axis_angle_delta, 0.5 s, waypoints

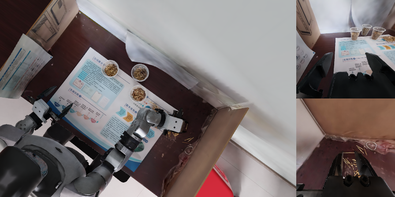R 349 -282 37, 32 -77 -55, -93 -36 -3, 28. L 165 142 76, 94 -14 -30, -15 -99 -1, 81. Camera 288 -172 1187, 5 5 -100, 61 -80 -1

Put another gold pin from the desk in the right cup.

right position: -1.1 13.4 6.5; rotation: -0.06 0.01 1.00 35.9; gripper: 2.7
left position: 0.0 0.0 0.0
